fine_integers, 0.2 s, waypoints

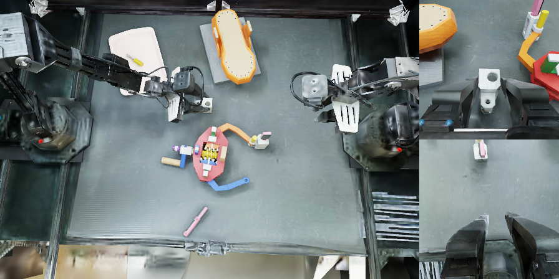R 0 -238 199, 0 32 -95, 100 0 0, 20. L 84 34 49, -1 -85 -52, -100 1 0, 29. Camera -284 22 937, 28 0 -96, 2 -100 1
-12,-23795,19893,-20518,-20481,-3356,2009,8404,3410,4862,15900,-16065,8877,2909

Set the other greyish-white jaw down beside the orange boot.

-12,-23788,19906,-20517,-20480,-3358,2055,8508,3282,4958,15892,-16036,8930,4198
